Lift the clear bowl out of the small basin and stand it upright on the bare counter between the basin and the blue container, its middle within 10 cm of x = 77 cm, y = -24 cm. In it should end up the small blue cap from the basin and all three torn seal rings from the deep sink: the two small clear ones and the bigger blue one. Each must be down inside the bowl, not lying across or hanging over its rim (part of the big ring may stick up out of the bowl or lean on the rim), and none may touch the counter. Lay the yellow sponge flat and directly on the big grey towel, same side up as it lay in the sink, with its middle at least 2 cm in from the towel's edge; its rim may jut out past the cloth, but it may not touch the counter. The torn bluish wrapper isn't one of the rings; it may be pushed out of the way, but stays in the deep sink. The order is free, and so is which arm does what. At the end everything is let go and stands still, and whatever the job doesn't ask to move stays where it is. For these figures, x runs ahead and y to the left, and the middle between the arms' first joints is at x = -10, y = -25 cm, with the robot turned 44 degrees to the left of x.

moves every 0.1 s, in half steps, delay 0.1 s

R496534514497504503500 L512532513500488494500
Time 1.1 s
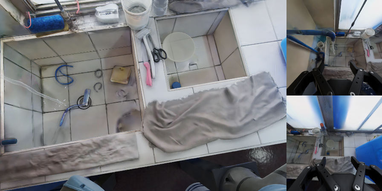C576 R582582309488587549598501522087 L402587272491589544598500519088

R491566526494508508500 L526564524503476489500
R485612542489512514492 L542606538503460482490
R485628548487514514492 L548622544504454478490
R484642553486514515488 L555634551505450475485
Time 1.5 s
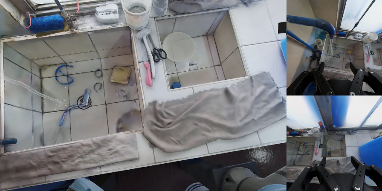C576 R579598315485588545598508516079 L409603278490589544591490539078

R482640553486516515500 L552634549505448475494
R482642553486516515491 L552634549503448476490
R482642553486516515495 L551636552503446474495
R484642553486516515490 L546636555500446473491
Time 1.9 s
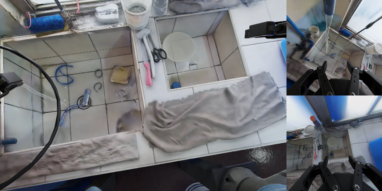C576 R576624325481590539598518505071 L418627288490589544571475566068

R482642553486516515495 L544638556500444473500
R482644553483516513490 L538636558496442472493
R482644553483516513495 L534638559496438472500
R484642551483516513490 L526636561493436471500
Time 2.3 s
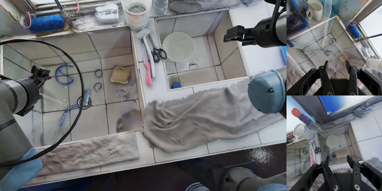C576 R573650335477592532596527493060 L426652299491592539536466587060

R484642551485516513495 L524638562491434471500
R484642551484516511491 L521636565489432470500
R481640556484516511495 L519636570487430470500
R481640556483516511491 L515636571486428473500
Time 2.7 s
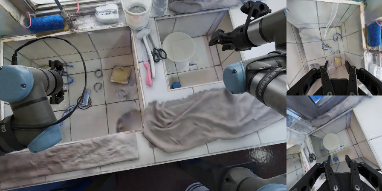C576 R570676344473593525592533480051 L430677311494595530490470595060

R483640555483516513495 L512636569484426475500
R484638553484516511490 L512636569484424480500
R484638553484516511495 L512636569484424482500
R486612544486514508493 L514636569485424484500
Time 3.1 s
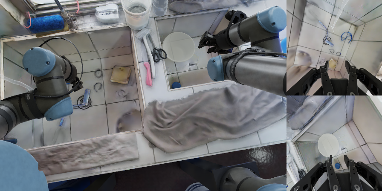C576 R566705355468593517587537466041 L433705326497599516438485577060

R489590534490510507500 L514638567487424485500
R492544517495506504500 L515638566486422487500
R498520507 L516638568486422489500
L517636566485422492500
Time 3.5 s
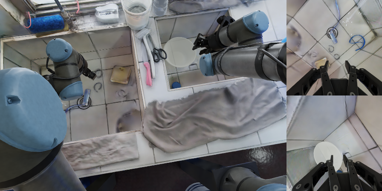C576 R565713358466593515584537461038 L436730338499600507408497538060

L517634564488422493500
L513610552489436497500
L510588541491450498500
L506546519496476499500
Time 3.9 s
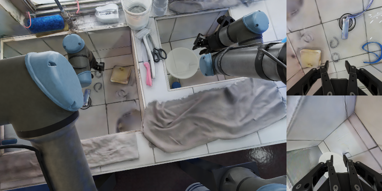C576 R565713358466593515584537461038 L438748347500600501400500503060

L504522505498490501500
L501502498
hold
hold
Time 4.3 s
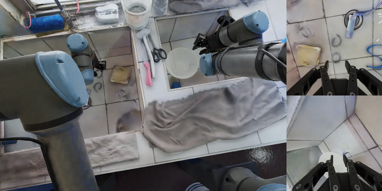C576 R565713358466593515584537461038 L438750348500600500400500499060

hold
R506500484500486500500 L499524502
R511500466499474498500 L499548504
R518500442499460498500 L501558504
R521502431500456500500 L501548502
R520502440501460502500 L502538499
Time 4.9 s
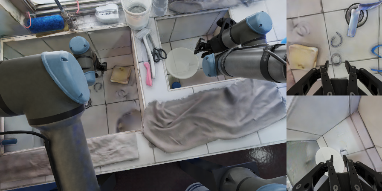C576 R568713350464593508591537480038 L438759349500600500400500499060

R515502452501468502500 L500534500
R507500475500484500500 L500520500
R504500486500494500500 L500508500
L500500500500500500460
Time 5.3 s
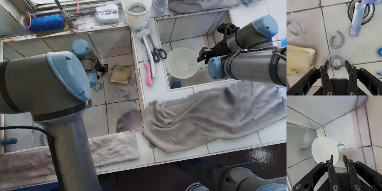C576 R570713344462593503592538493038 L438763349500600500400500499060

L500498500500500500460
L500498500500500500460
L500498500500500500460
L500482500500500500461
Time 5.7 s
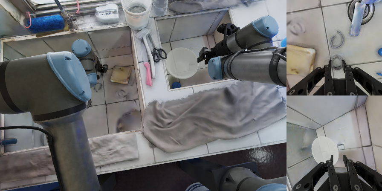C576 R570713344463593503592538493038 L438763349500600500400500499039

L500466500500500500461
L501450502500500500461
L501450502
L501466502
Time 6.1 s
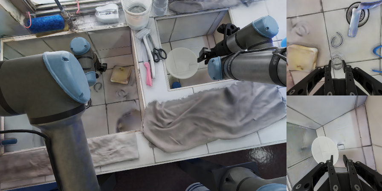C576 R570713344463593503592538493038 L438756348500600499400500499039

L499486502
L500498500
hold
R487524500
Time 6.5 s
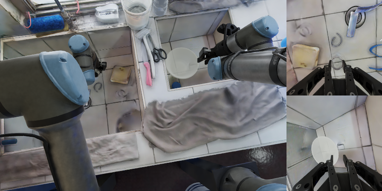C576 R570713344463593503592538493038 L438754348500600499400500499039

R475546501 L499498502
R472556498 L499498502
R477546500
R484538501
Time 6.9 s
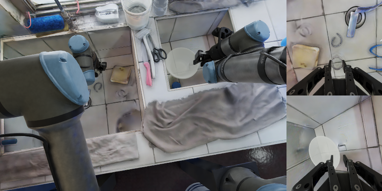C576 R566721344463593503592538493038 L438754348500600499400500499039

R486534502
R492520502
R496508501
R498500501500498500462
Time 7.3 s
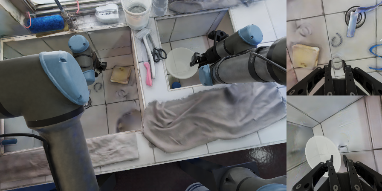C576 R564725344463593503592538493038 L438754348500600500400500499039

R498500501500498500462
R498500501500498500463
R499498502500500500480
hold
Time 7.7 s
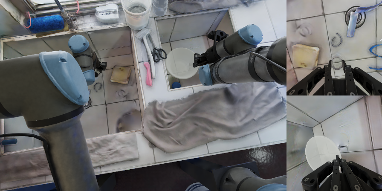C576 R564725344463593503592538493003 L438754348500600500400500499039

hold
R506484500
R512468499
R518456499
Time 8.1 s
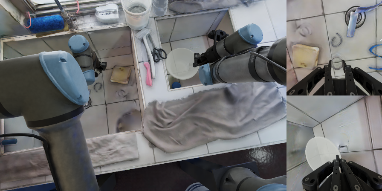C576 R565722344463593503592537493003 L438754348500600500400500499039

R520456496
R514472498
R506488498
hold
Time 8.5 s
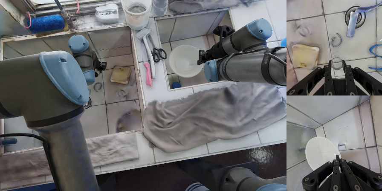C576 R567717344463593503592537493003 L438754348500600500400500499039

hold
R503464495495508504498
R506426492492518502498
R507376489488528503498 L506466498502510499490
R509358487486534502498 L509430495502522499490
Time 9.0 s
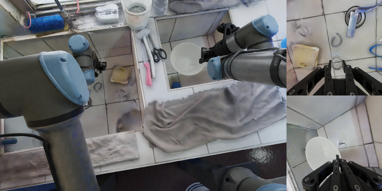C576 R568702343461592502590538480003 L438751348500600500400500502039

R502344485487536504498 L516386491501536498490
R495346483487534504498 L524368489499544498490
R463356480490526501498 L526354488499548498490
R435366478489520499498 L526354488499548498490
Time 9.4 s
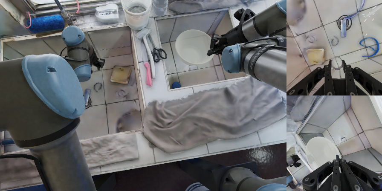C576 R567678340460592503584537461003 L441730347500600500403500526039

R395394475495510497498 L523356487501546498490
R377416474499504496498 L525356486501546498490
R357446474503492495498 L525356486501546498490
R354462470505488494498 L526354488501548498490
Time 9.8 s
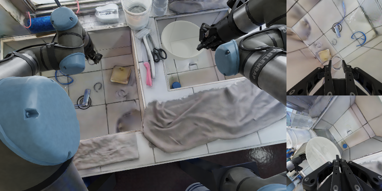C576 R546661335463593502584535457003 L445703345502600501415501553039

R349482470510478497498 L526354488501548498490
R350492465512474499498 L526354488501548498490
R355512462515466502498 L529356485501544496490
R359526460515464502498 L534358482502544493490
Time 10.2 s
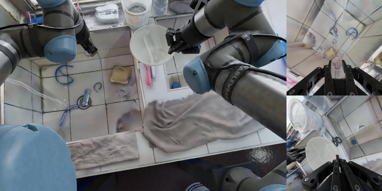C576 R518660328463593502590536474003 L448676343503600501434502576039

R390530468514466504498 L555370467502534487490
R417528474511474503498 L573382451503526482490
R461514489507486502498 L600414437503522482490
R483508492502494501498 L615440430506528486490
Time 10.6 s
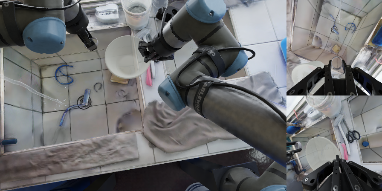C576 R501664323461592503592539493003 L460654335512599502450505587039

L622486433508534491490
L617512438509536495490
L586548458506526498490
L555564475504516499490
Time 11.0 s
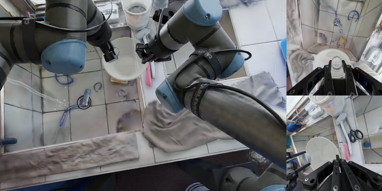C576 R501664323461592503592540493003 L480654324516599504469502595039

L525574493499506498490
L517574495
L510566497
L510562497
